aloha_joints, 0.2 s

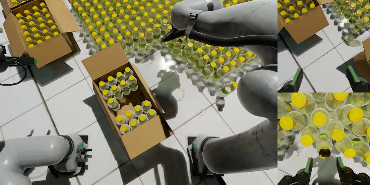R joints 7 16 7 -110 -3 126 36, 600 -252 211, 1 -1 -100, -33 -94 0, 54. L joints 5 -63 7 -161 2 127 10, 349 446 403, 48 1 -88, 1 -100 0, 91. Camera 59 -45 929, 28 4 -96, 1 -100 -4
[0.081, -1.099, 0.119, -2.806, 0.044, 2.212, 0.172, 1.00, 0.115, 0.276, 0.115, -1.912, -0.045, 2.195, 0.623, 0.59]

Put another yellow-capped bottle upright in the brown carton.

[0.081, -1.099, 0.119, -2.806, 0.044, 2.212, 0.172, 1.00, 0.106, 0.283, 0.117, -1.906, -0.034, 2.188, 0.592, 0.60]
